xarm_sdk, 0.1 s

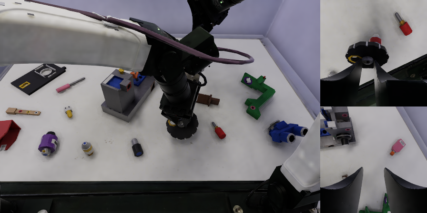R 462 -167 214, 58 48 -65, 76 -61 23, 44. L 210 -103 80, 29 -32 -90, -42 -89 19, 24. Camera -85 -25 483, 64 -4 -76, -3 -100 3
right.set_servo_cartesian([462.4, -167.4, 213.7, 161.0, -46.2, 65.0])
right.set_gripper_position(408)
left.set_servo_cartesian([210.2, -102.9, 80.4, 168.4, -23.0, -21.0])
left.set_gripper_position(223)

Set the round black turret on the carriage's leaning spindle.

right.set_gripper_position(412)
left.set_servo_cartesian([206.5, -94.5, 114.2, 168.0, -26.9, -23.8])
left.set_gripper_position(0)
